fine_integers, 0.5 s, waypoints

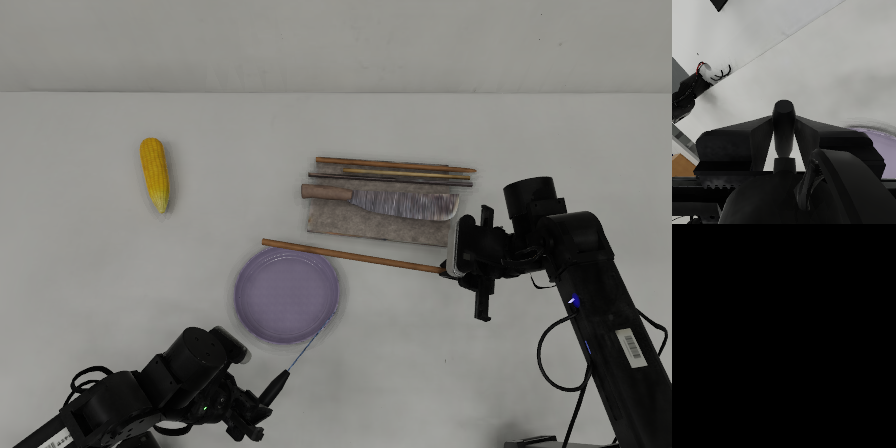R 285 -176 177, 15 55 -82, -98 17 -7, 10. L 84 108 136, 2 -57 -82, 54 70 -47, 20. Camera -3 -10 892, 46 1 -89, 1 -100 -1
28528,-17563,17668,-16957,19744,4471,1036,8393,10772,13581,7786,27181,-8464,1991

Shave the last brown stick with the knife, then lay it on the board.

45686,-23962,10020,-17655,18608,3930,0,8392,10773,13578,7786,27181,-8464,0
